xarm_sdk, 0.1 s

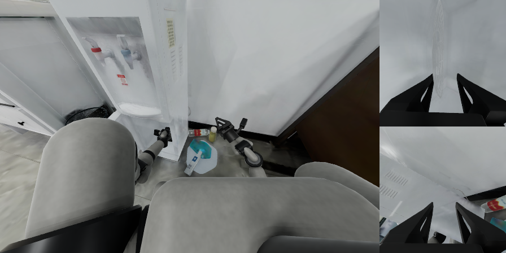R 488 -92 344, 87 47 13, 32 -34 -88, 49. L 631 215 93, 80 -4 -59, 58 -16 80, 49. Base. Camera 63 60 743, 70 1 -72, 0 -100 -1
right.set_servo_cartesian([488.2, -91.5, 344.0, -81.3, -26.9, -65.3])
right.set_gripper_position(460)
left.set_servo_cartesian([631.3, 214.9, 92.9, 126.7, -6.0, 82.6])
left.set_gripper_position(465)
base.move(0.0, 0.0, 0.0)

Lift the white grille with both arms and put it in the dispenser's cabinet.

right.set_servo_cartesian([488.1, -91.5, 344.1, -81.4, -26.9, -65.2])
right.set_gripper_position(463)
left.set_servo_cartesian([631.2, 213.9, 91.8, 126.9, -6.0, 82.4])
left.set_gripper_position(472)
